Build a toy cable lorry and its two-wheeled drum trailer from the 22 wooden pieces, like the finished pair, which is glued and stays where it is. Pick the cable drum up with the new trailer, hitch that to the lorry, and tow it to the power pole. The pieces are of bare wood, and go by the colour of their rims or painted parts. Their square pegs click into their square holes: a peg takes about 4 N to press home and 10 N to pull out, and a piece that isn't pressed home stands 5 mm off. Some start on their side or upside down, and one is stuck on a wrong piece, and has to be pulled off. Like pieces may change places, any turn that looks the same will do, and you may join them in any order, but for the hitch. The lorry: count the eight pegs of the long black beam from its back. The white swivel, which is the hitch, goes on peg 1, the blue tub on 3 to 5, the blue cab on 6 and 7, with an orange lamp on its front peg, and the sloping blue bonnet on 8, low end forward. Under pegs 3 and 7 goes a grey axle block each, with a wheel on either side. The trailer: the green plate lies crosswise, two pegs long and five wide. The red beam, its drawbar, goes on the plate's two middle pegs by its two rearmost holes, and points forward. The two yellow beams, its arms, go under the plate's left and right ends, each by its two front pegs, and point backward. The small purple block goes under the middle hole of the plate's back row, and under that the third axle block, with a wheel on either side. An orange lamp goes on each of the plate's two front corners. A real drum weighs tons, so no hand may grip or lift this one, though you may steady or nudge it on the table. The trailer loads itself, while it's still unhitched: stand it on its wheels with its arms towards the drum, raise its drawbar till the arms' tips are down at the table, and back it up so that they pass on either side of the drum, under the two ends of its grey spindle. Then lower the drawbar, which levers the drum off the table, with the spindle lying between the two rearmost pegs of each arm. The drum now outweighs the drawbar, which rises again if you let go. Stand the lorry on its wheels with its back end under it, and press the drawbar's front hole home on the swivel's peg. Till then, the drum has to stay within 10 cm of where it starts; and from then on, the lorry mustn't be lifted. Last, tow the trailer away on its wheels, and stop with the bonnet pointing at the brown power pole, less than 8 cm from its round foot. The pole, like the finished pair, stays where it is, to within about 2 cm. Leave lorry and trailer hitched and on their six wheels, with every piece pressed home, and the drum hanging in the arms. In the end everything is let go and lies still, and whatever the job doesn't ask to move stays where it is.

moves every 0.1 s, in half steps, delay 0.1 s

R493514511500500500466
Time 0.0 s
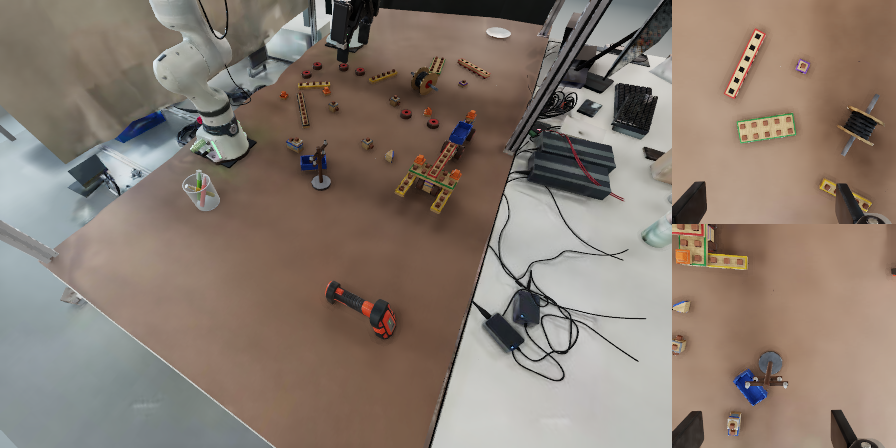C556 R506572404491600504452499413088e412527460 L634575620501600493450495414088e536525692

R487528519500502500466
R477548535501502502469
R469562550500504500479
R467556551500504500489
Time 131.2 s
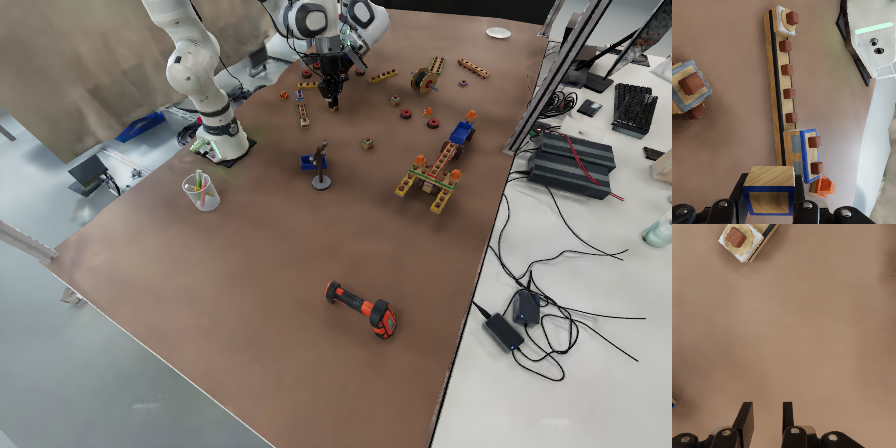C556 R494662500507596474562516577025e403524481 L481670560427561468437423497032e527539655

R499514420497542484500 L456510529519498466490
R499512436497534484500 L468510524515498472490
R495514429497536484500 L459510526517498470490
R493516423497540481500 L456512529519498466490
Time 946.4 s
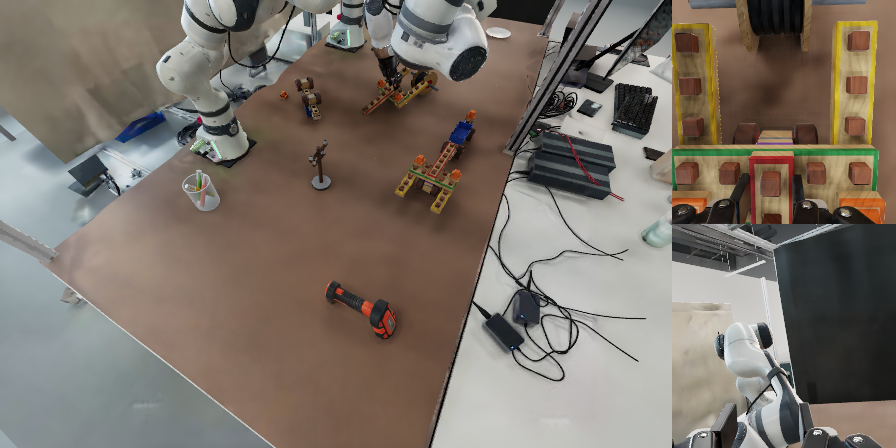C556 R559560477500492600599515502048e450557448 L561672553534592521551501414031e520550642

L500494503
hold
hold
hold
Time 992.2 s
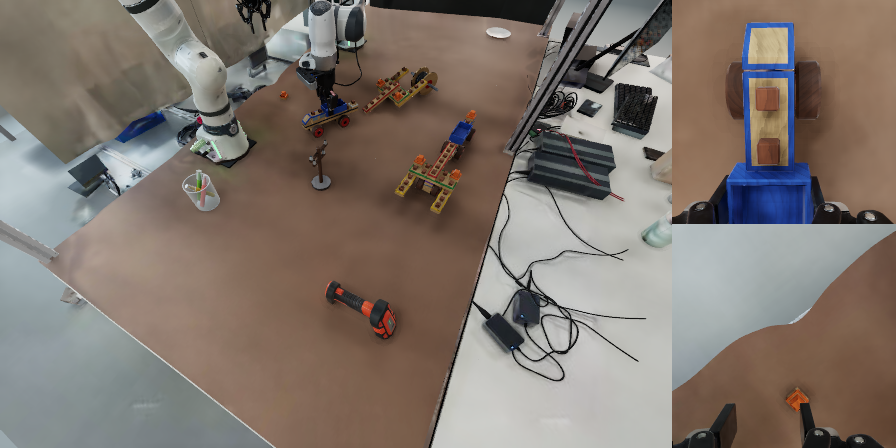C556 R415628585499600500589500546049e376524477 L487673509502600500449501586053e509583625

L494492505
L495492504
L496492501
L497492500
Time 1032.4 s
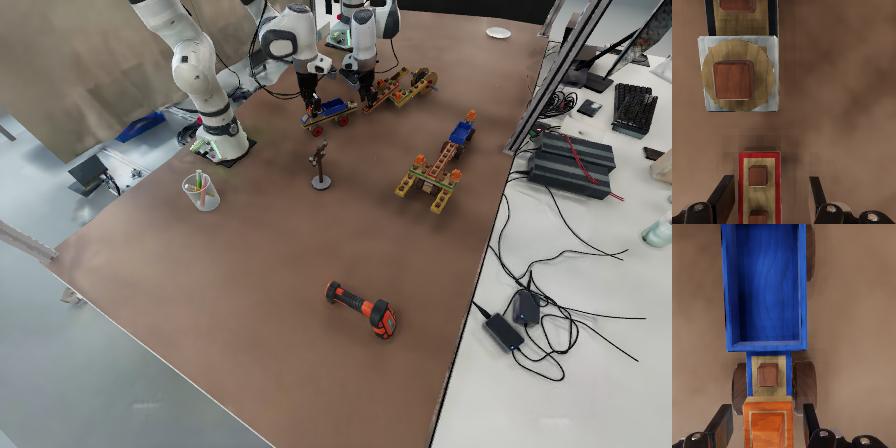C556 R471671502502600502551501414053e390523477 L530685539512599510448497586055e524558636

R507516499 L503530482
R507514499 L506530482
R507512499 L506526482
R507510499 L505522481
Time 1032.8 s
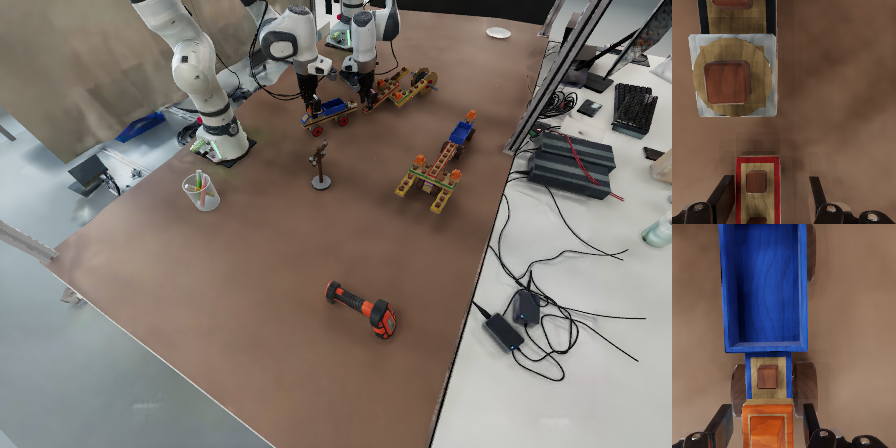C556 R471671502502600502550501414053e391523478 L530687540512599510448497586055e524559636

R506508498 L503518482
R504506499 L502516480
R504502499 L502516480
R504500502 L503516482
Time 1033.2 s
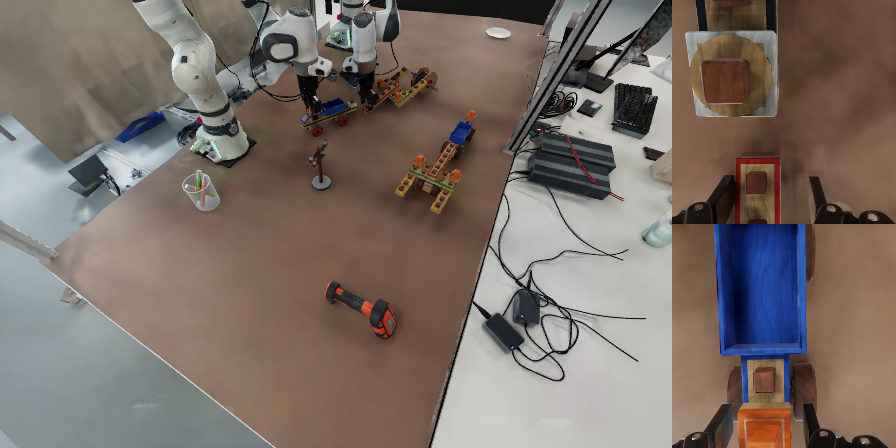C556 R472673502502600502551500414053e393523478 L530688539512599510448498586055e524559635

R504498502 L503516485
R504498502 L503512487
L502506490
L501500492
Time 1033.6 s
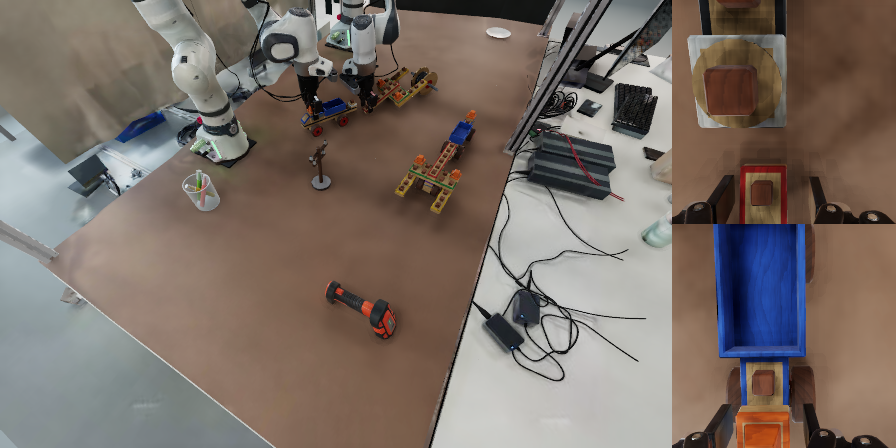C556 R472673502503600502551500414053e393523478 L531690538512599508448499586055e524560635

L501496492
L501496494
hold
hold
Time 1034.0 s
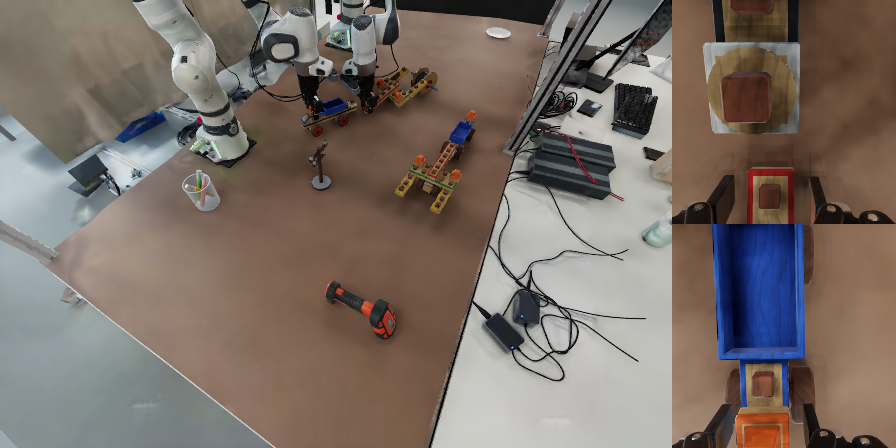C556 R472673502503600502551500414053e393523478 L531689537513599507448500586055e524561634

L501500504
L499500506
L499500506
L500500503
L500498503
L500498503
L500498503
L500498503
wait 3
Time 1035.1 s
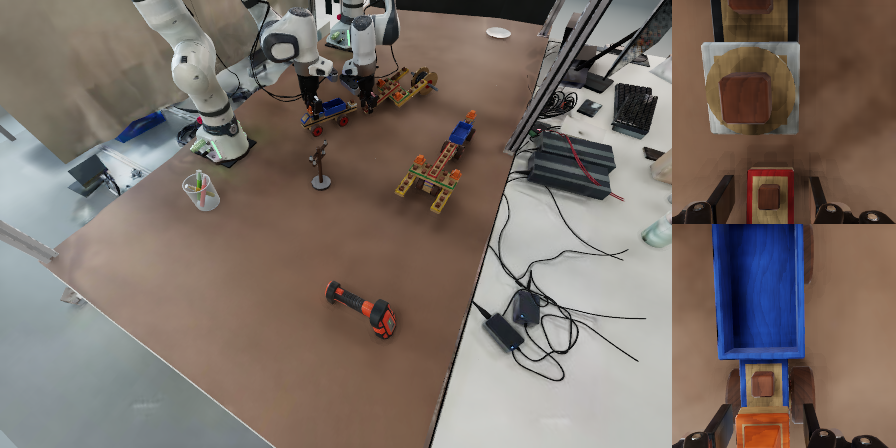C556 R472673502503600502551500414053e393523478 L531690537513599508448500586055e524561634

R498500501500500500460 L500498500500500500460
R498500501500500500460 L500500500500500500460
R498500501500500500460 L500500503500500500460
R498500501500500500460 L500500503500500500460
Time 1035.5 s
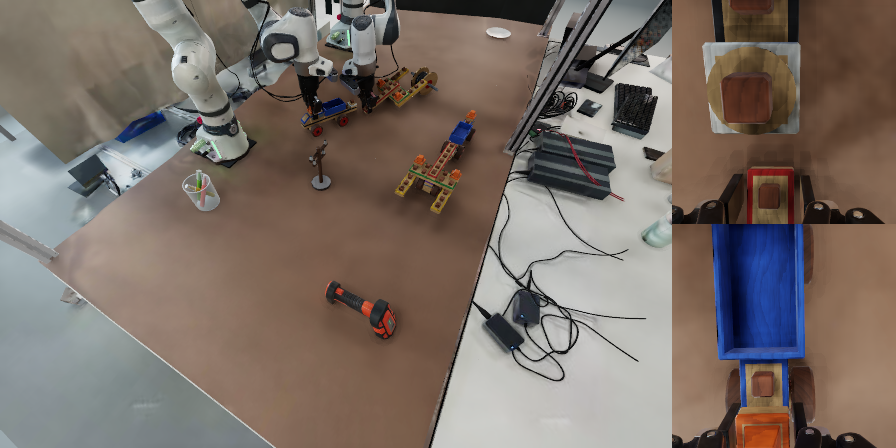C556 R472673502503600502551500414036e393523478 L531690537513599508448500586038e524561634

R498500501500500500468 L500500503500500500467
R498500501500500500468 L500500503500500500469
R498500501500500500468 L500500503500500500469
L500500503500500500469
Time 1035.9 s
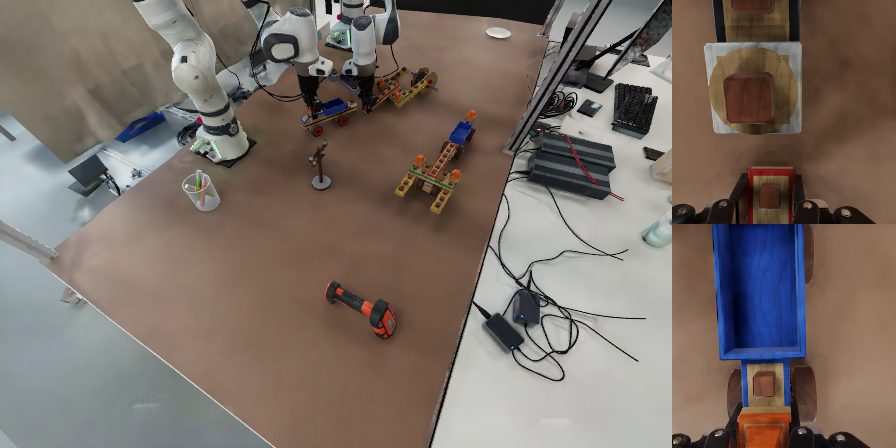C556 R472673502503600502551500414032e393523478 L531689537513599508448500586032e524561634

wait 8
L502496499500500503490
L502492496497500505490
L504488492495500507490
L504486489495500509490
L504484489495500509490
L501482486493500511490
L497482487493502511490
L491482486493502511490
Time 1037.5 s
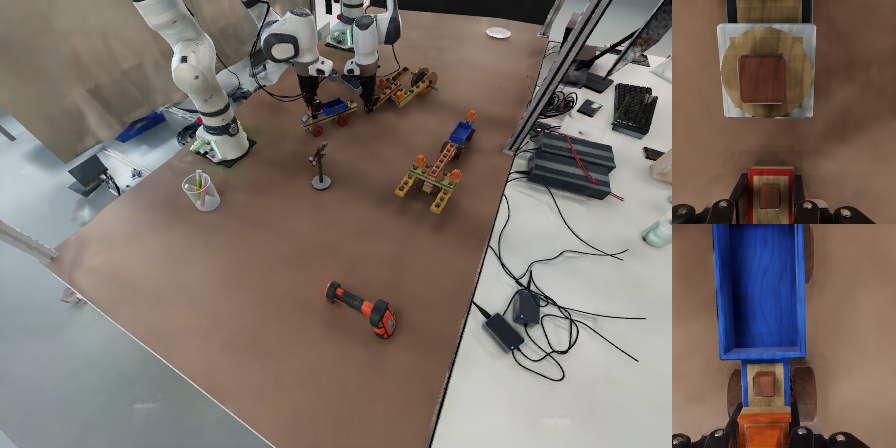C556 R472673502503600502551500414032e393523478 L533689537512599508447500585032e525561634

L490484488493504511490
L490486488495504509490
L491486489495504509490
L491488489495504509490
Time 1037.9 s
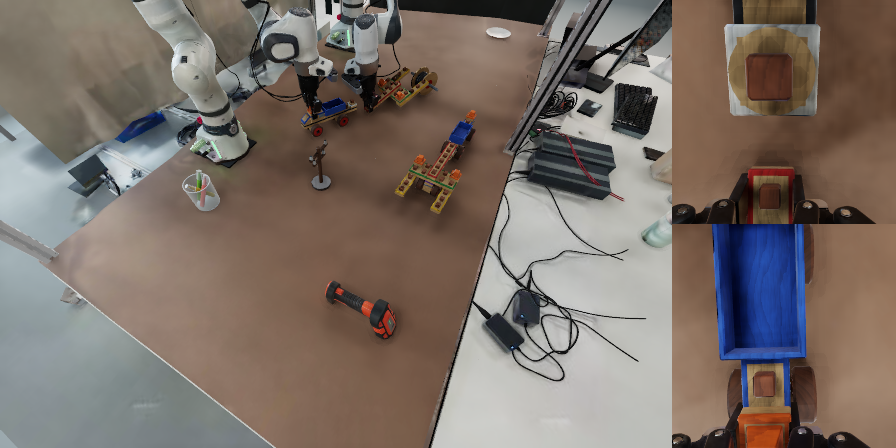C556 R472673502503600502551500414032e393523478 L532689537512599507447500585032e525560635

L494490490495502509490
L498494494497502505490
hold
hold
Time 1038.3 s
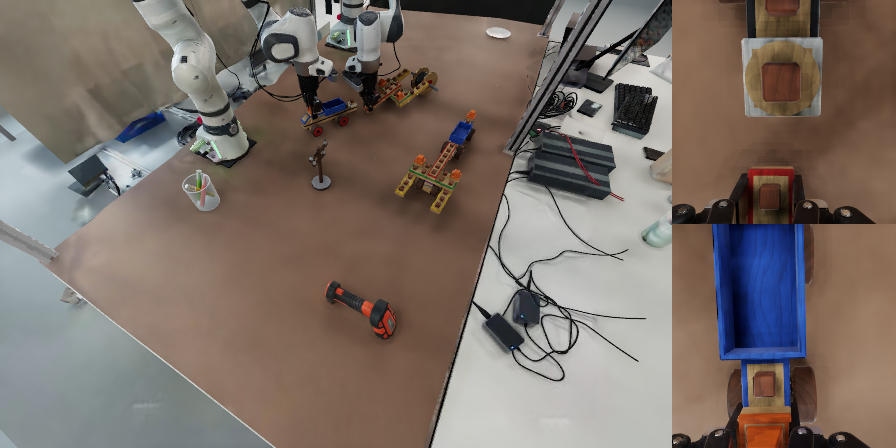C556 R472673502503600502551500414032e393523478 L532687535508600505448500585032e526560635

L496504501
L496504501
L498504501
L498504501
L498504501
L498504501
L498504501
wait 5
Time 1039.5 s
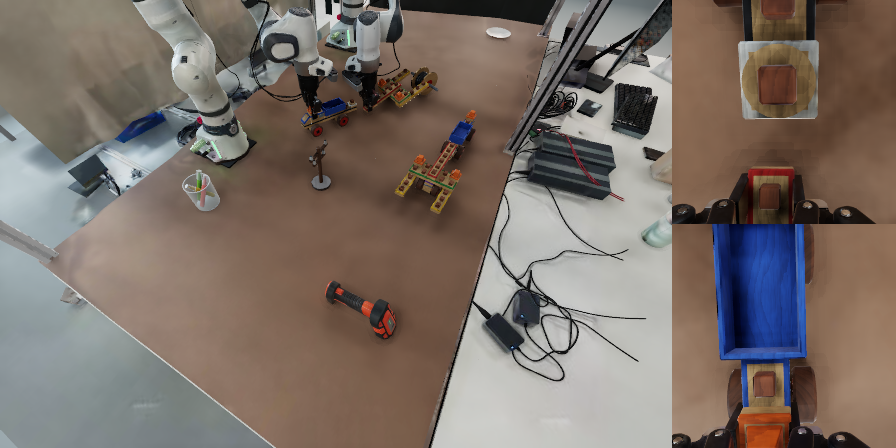C556 R472673502503600502551500414032e393523478 L531687535508600505449500586032e526559635

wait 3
L504492499497498505490
L504484499493498511490
L506464501487498522490
L507446505482500531490
L511424509475502539490
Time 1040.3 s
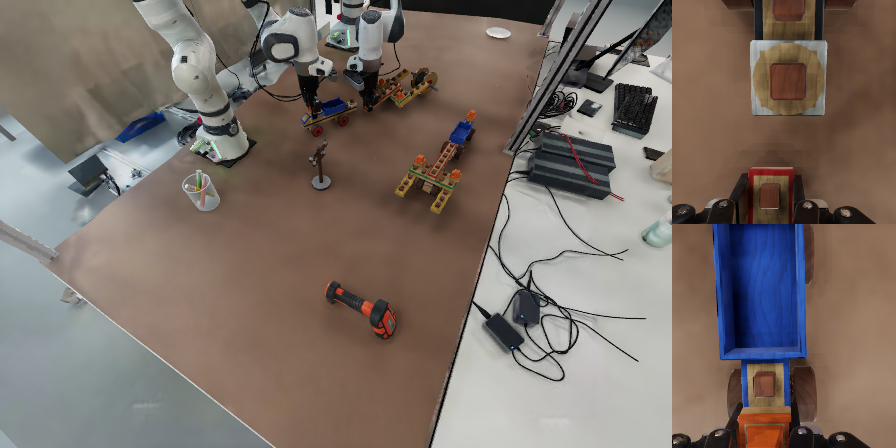C556 R472673502503600502551500414032e393523478 L531686535503600502447500585032e528558637

L514410514473504543490
L519404520470506546490
L523404525469506544490
L525410526468506543490
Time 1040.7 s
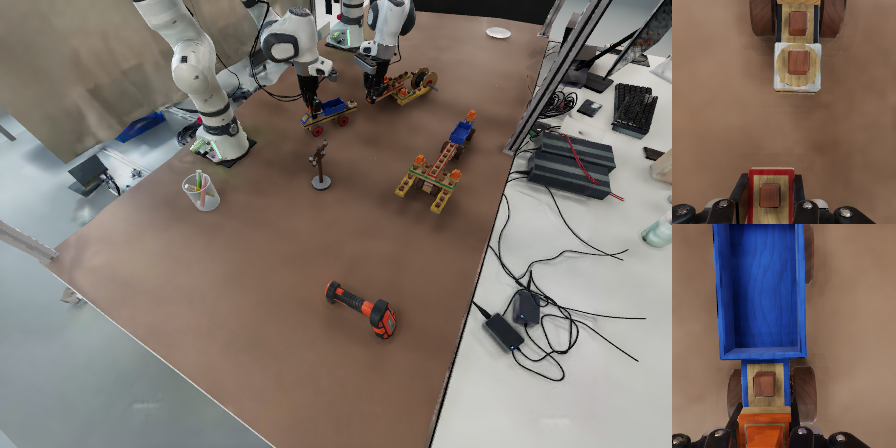C556 R472673502503600502551500414032e393523478 L534674535477597488446498584032e539551645

L523416528468506540490
L522428526473506533490
L519438523478506529490
L511448517481504521490
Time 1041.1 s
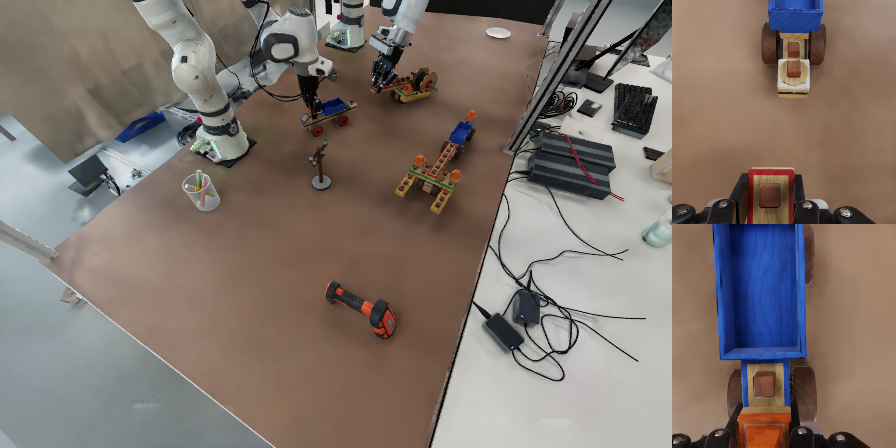C556 R472673502503600502551500414032e393523478 L538666538460589477446498584032e547546653

L506456513486506517490
L498466510489506512490
L494472508492506506490
L491476505495506504490
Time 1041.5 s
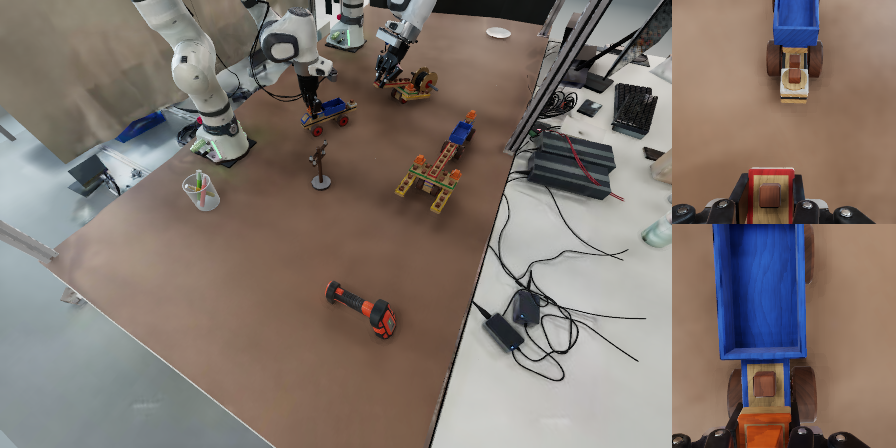C556 R472673502503600502551500414032e393523478 L540662539453584471446499584032e551545657

L490478503497506503490
L491480502497506503490
L493480504497506503490
L495480504
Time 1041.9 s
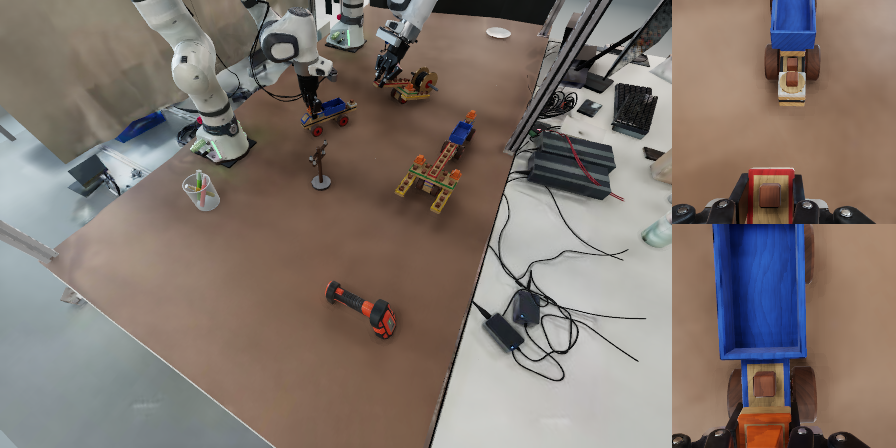C556 R472673502503600502551500414032e393523478 L539662539452583471447499584032e551544658

L500482503
L503486503
L503490500
L502494499
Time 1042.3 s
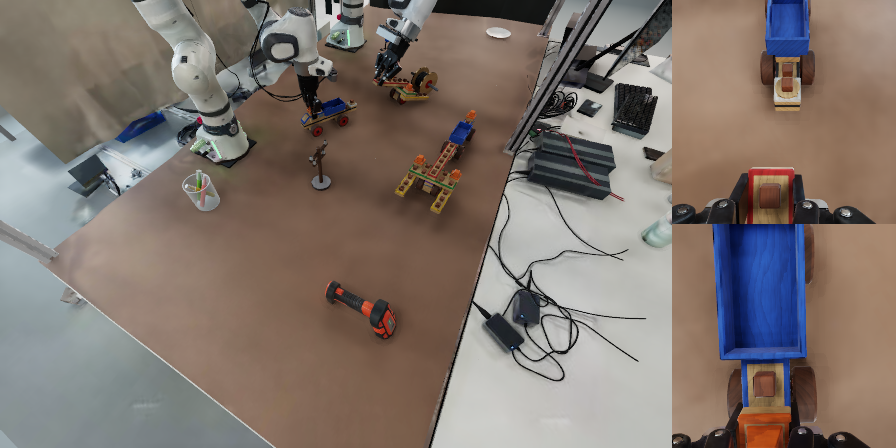C556 R472673502503600502551500414032e393523478 L539660540451582471448499585032e552544659

hold
hold
hold
hold
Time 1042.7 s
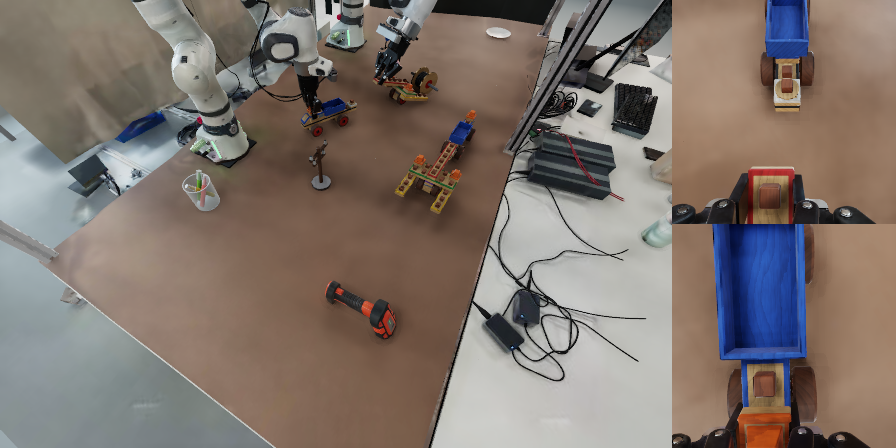C556 R472673502503600502551500414032e393523478 L539659540451582471448500586032e551544659

L507502502
L512502505
L518502509
L522502513
L524502514
L524502516
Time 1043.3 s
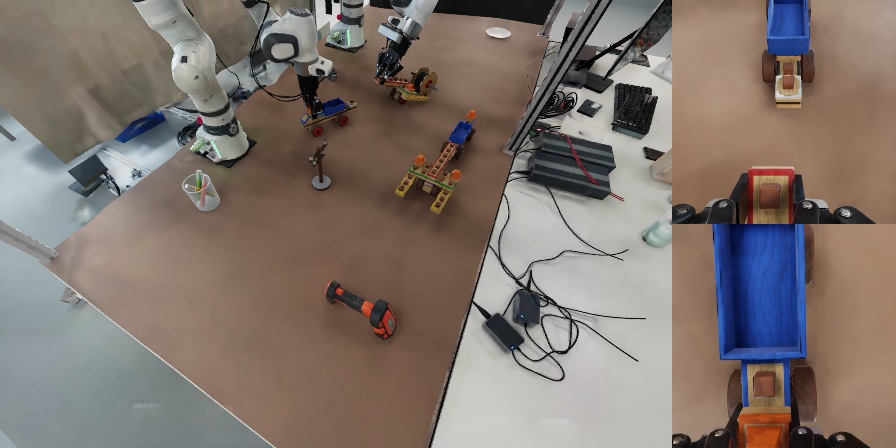C556 R472673502503600502551500414032e393523478 L541659541451582471448500585032e552543660

L524502516
L523502518
L523502518
L523502518
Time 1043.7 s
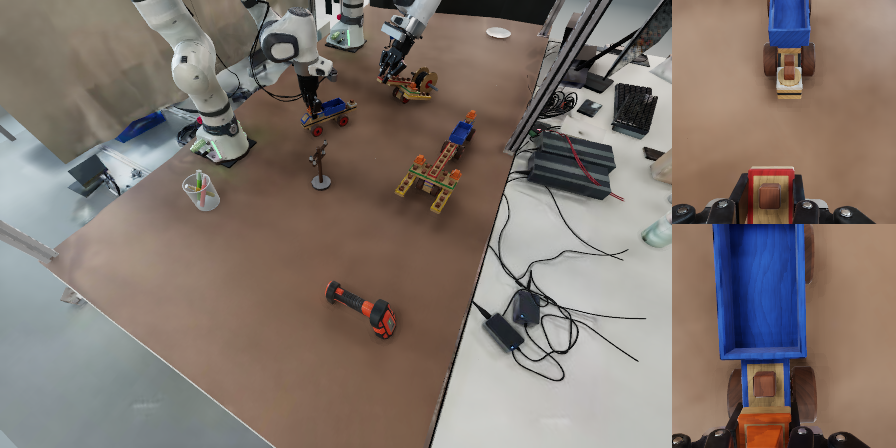C556 R472673502503600502551500414032e393523478 L544659542451582470448500585032e553543661

L523504518
L523504518
L517504514
L517504514
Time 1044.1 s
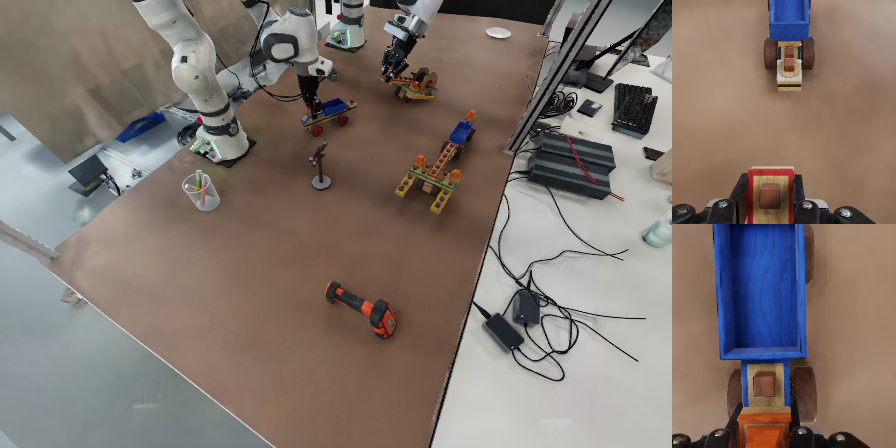C556 R472673502503600502551500414032e393523478 L547659544451582470448500585032e553543662

L516504513
L516504513
L516504513
L516504513
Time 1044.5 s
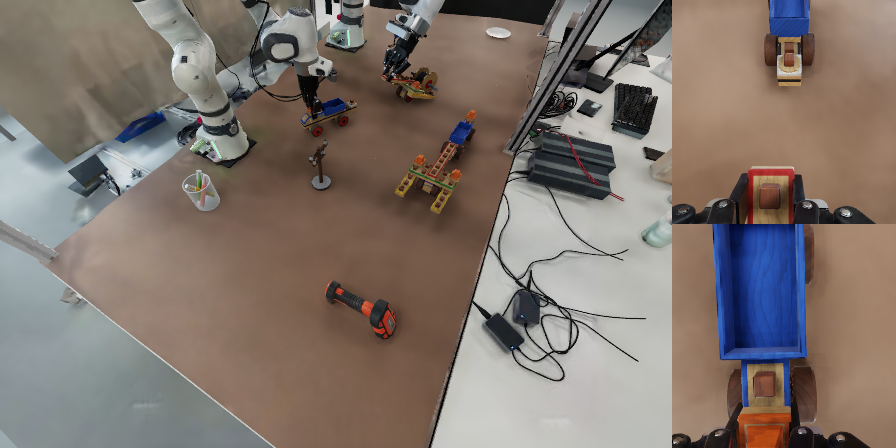C556 R472673502503600502551500414032e393523478 L548659545451582470448500585032e554542662

L514504514
L512504511
L508504509
L506506508
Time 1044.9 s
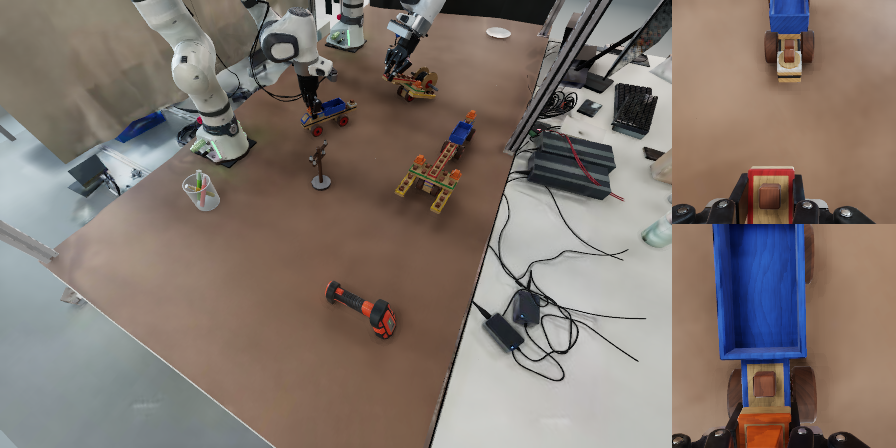C556 R472673502503600502551500414032e393523478 L550659546451582470448500586032e554542663

L505506506
L505506506
L505504506
L502504506
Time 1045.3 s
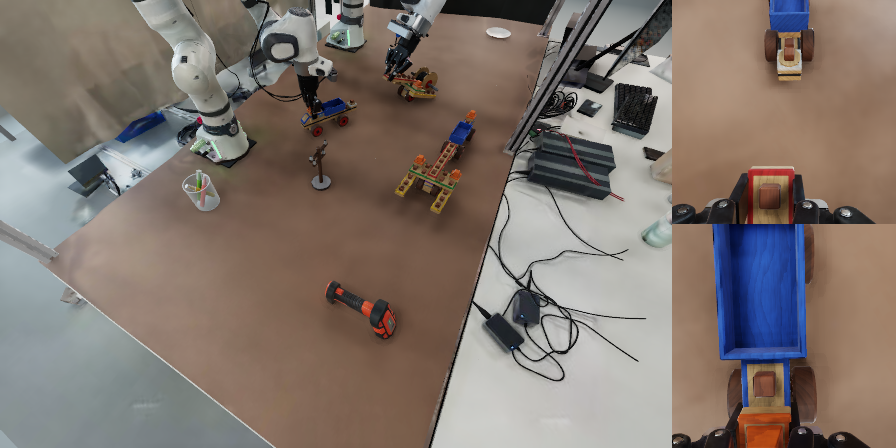C556 R472673502503600502551500414032e393523478 L550659546451582470448500585032e554542663

L500504503
L497504503
L496504501
L496504501
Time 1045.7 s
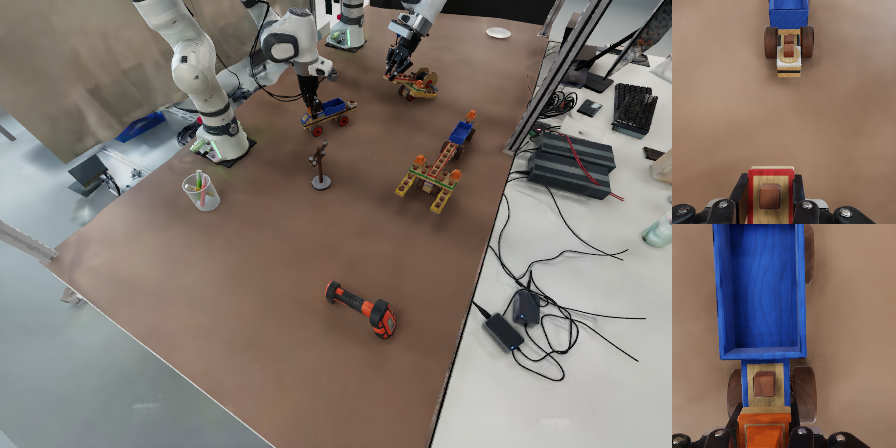C556 R472673502503600502551500414032e393523478 L551659547451582470448500586032e554542663

L496504501
L497504500
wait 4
R513500513500504500490 L498506501
R525502524500508500490 L498508501503498497490
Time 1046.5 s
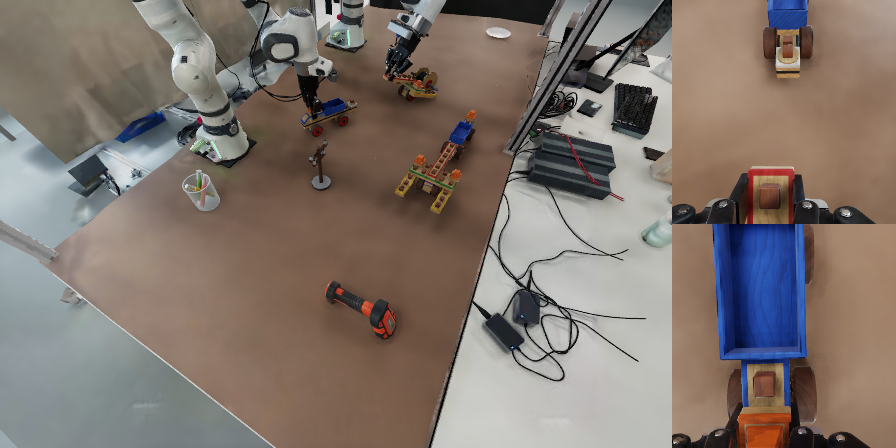C556 R472673502503600502551500414032e393523478 L550659547451582471448500586032e553542663

R543502539500512500490 L497510500503498495490
R558502553500514500490 L497510497505498493490
R573502562500512500490 L499512496505498491490
R578502562500508500490 L502512496507498489490
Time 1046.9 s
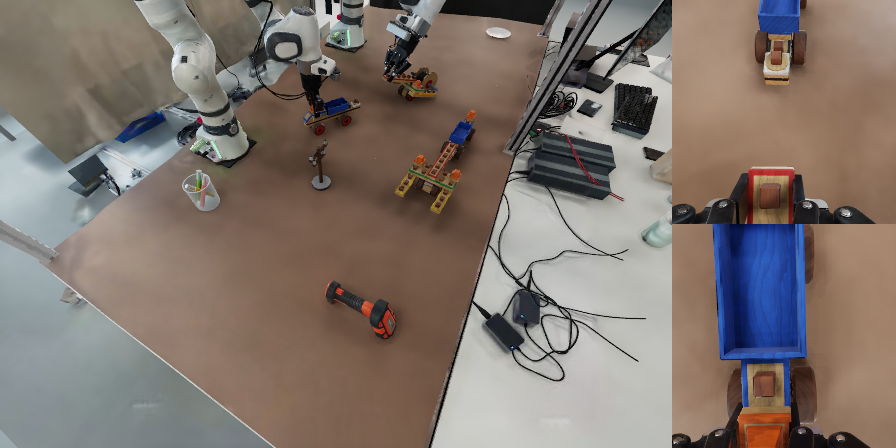C556 R477673507503600502544501410032e398523479 L549660547451583472449499586032e553542662

R584502557 L506514495507496486490
R586502553498504501490 L508514494507496486490
R585502546497500503490 L509514492506496485490
R586502543 L511514491506496485490
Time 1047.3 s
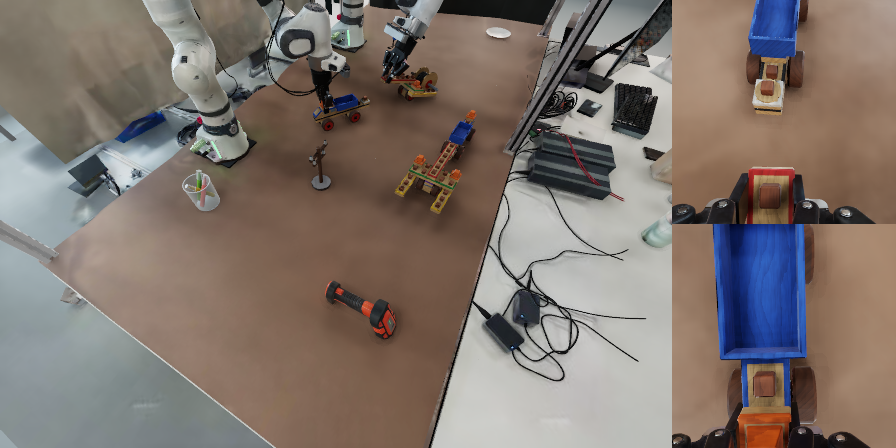C556 R485673512503600503542501409032e406525481 L548662547454585474449499586032e551542661

R582502539498494501490 L512514493507496484490
R578502534498492501490 L512514493507496484490
R573502528497490500490 L512514490506496485490
R565502521497490500490 L511512488504496486490
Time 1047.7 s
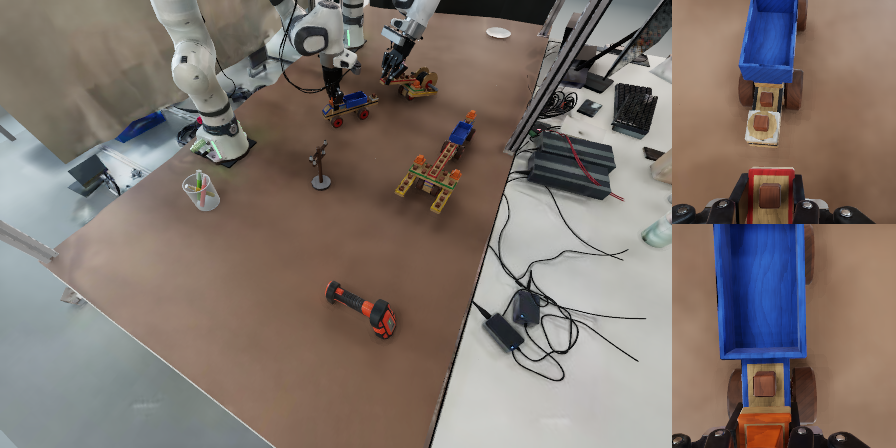C556 R495673517503600503543501410032e414527482 L548664547457587477450498586032e550542660

R551502515497492500490 L511508488503496487490
R544502512498492501490 L511508488503496487490
R539502509497490503490 L513508487503496487490
R536502506497490503490 L513508487503496487490
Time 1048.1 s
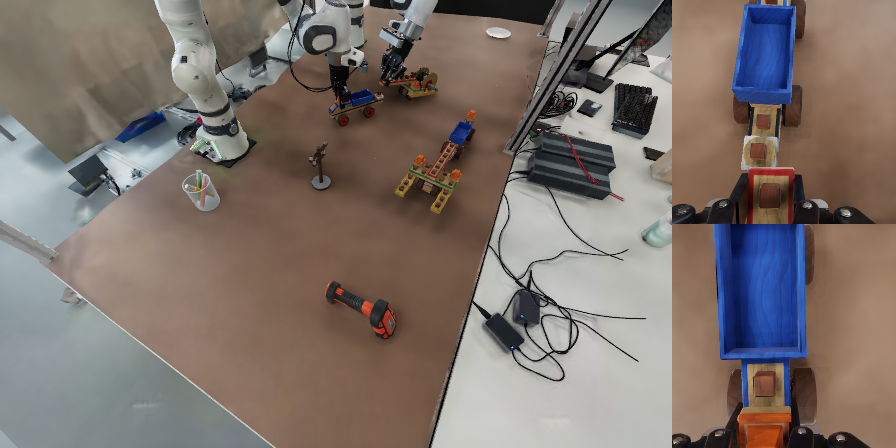C556 R501673519503600503545501410032e418529483 L547665547460589478450498586032e549542659

R536504506497488503490 L513508487503496487490
R535504505498488501490 L511508485503496487490
R529504504498488501490 L511508485503496487490
R527502504498488501490 L511506485501496489490
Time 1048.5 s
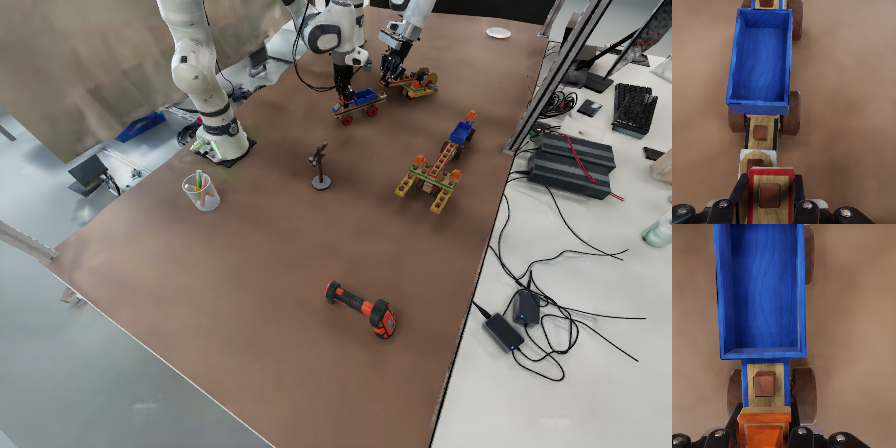C556 R505673520503600503546501411032e421530483 L547666548463591480449498586032e548542658

R525502502496488501490 L512502483501496492490
R521502500496490501490 L512500483499496493490
R518502500497492503490 L513500484499496493490
R514502501498492501490 L512500483499496493490
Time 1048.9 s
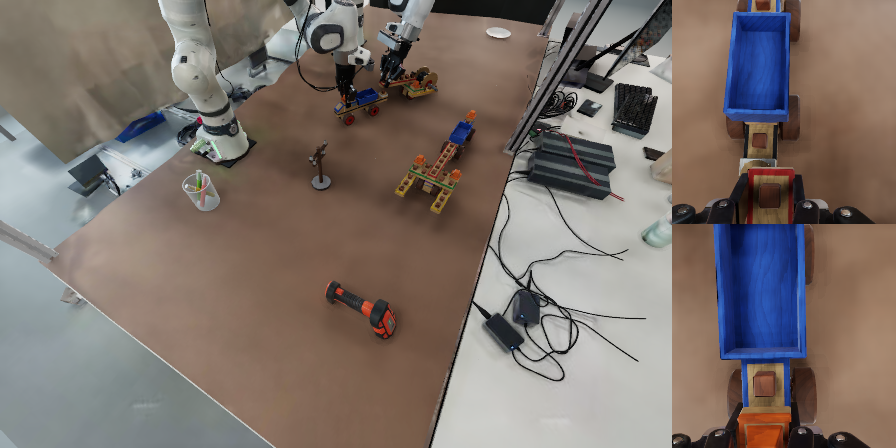C556 R507673521503600503548501412032e422530484 L547667548464591481449498586032e547542658

R513502500498492501490 L510500484499498493490
R510502499498494501490 L507500484
R510502499498494501490 L507498486
R508502501498494501490 L507498486
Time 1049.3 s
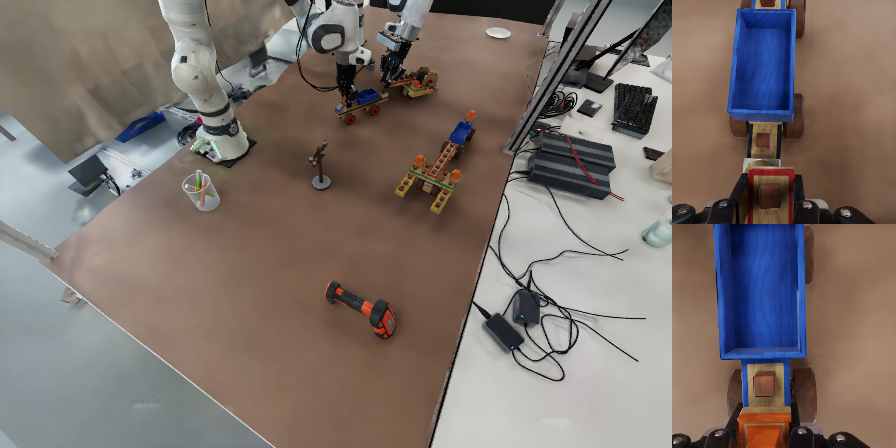C556 R507673521503600503549501413032e423531484 L548667547467592481448498585032e547542658

R506502501 L507500489
L505500491
L502500493
R497504500 L502502496
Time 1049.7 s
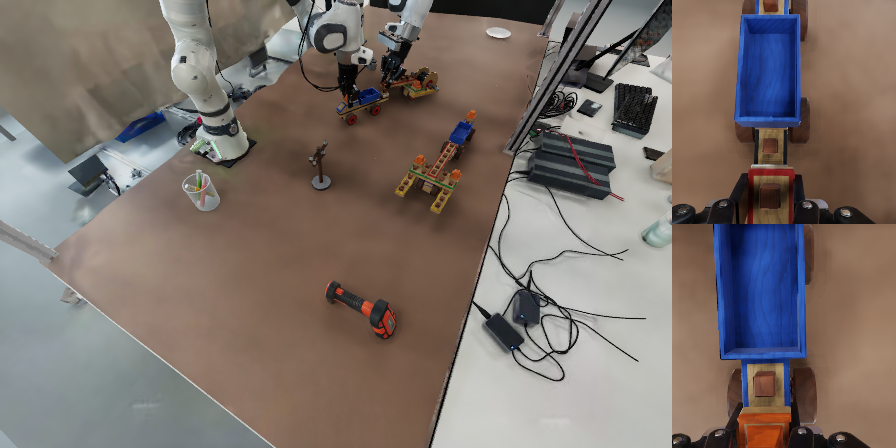C556 R509673521503600502551500414032e424531483 L549667546467592480447499585032e547543657

R496502501
R494502499
R494502499
R494502499
R494502499
R494502499
R496502501
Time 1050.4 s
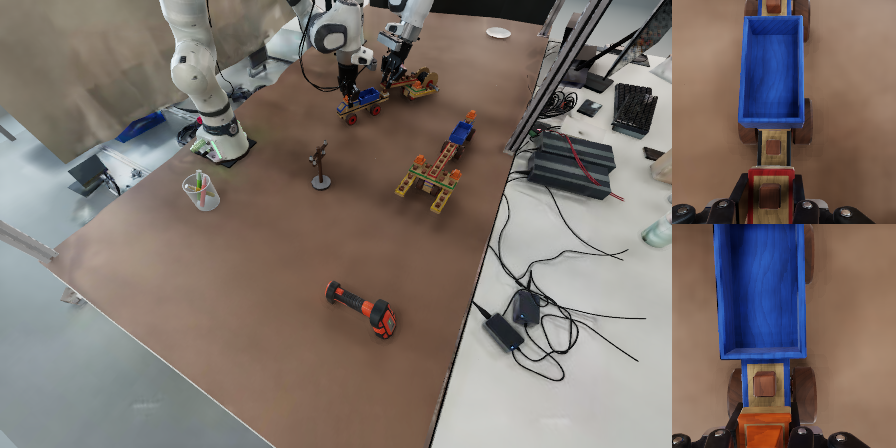C556 R509673521503600502551500414032e424531483 L549667546467592480448500585032e548543657

R496502501
R496502501
R496502501
R494504499 L500502497500498500490
R494506499 L501504494502496499490
R494510499 L501506494
R492512499 L500506497503496497490
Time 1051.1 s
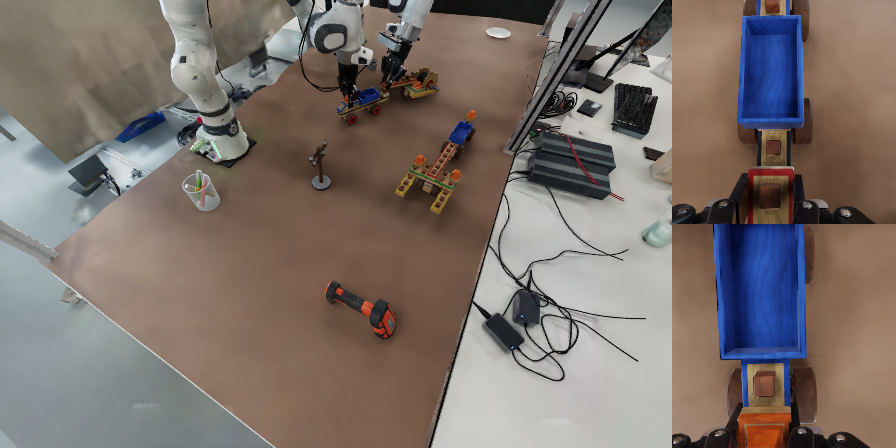C556 R509673521503600502551500414032e424531483 L549667545467592480448500586032e548543657

R492516499 L500506497505496496490
R490520498500500503490 L502506499505496496490
R489524499 L502506499505496496490
R487526497 L503504497505494496490
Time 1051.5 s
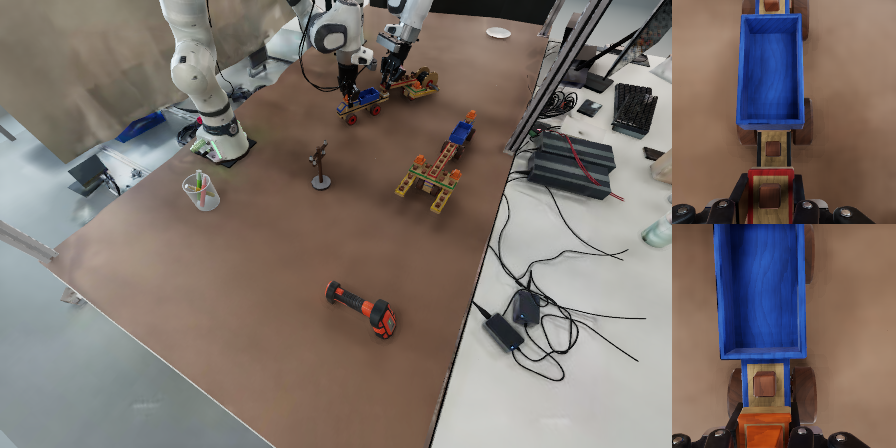C556 R509673521503600502551500414032e424531483 L548668545468593481449500586032e547544656

R487526497 L503504497505494496490
R487526497 L504504499505494496490
R487526497 L504504499503494497490
R487526497 L503502500
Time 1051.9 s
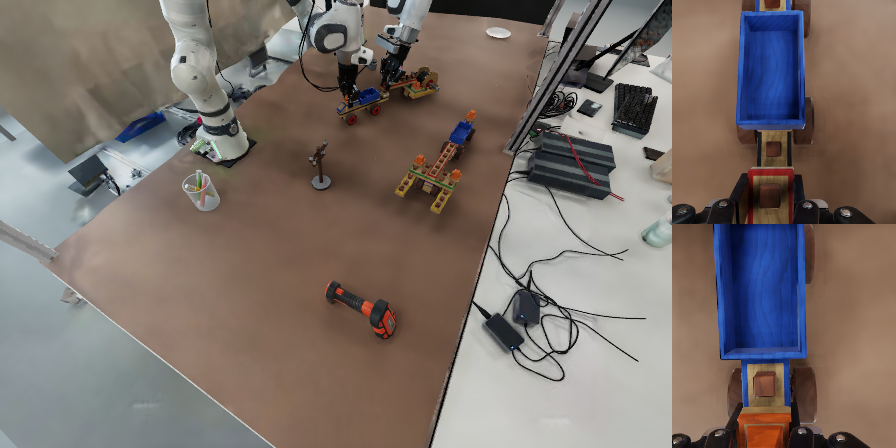C556 R509673521503600502551500414032e424531483 L548668545470593481448500585032e547544656

R487526497
R487526497 L503502503
R487526497 L503502503503498497490
R487526497 L500502503
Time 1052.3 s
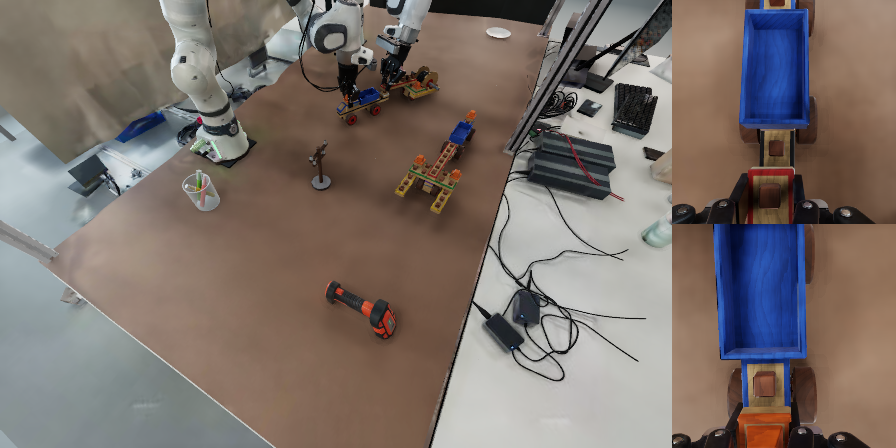C556 R509673521503600502551500414032e424531483 L549669545471594481447500585032e547544655

R487526497
R487526497 L496500501
R487526497 L496498501
R487526497 L496498501
